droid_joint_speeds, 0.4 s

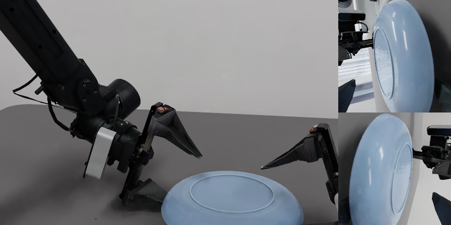R joints -8 71 14 2 -69 -145, 216 -168 73, 31 88 -36, 12 34 93, 89. L joints -31 116 64 -11 67 153, 263 -34 67, -31 -88 -36, 11 34 -93, 90. Camera -331 -111 344, 95 16 -28, 16 -99 0

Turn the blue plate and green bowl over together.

[0.39, 0.13, -0.04, 0.49, 0.40, 0.43, 0.07, -0.20, 0.06, 0.04, 0.14, -0.26, -0.21, 0.07]
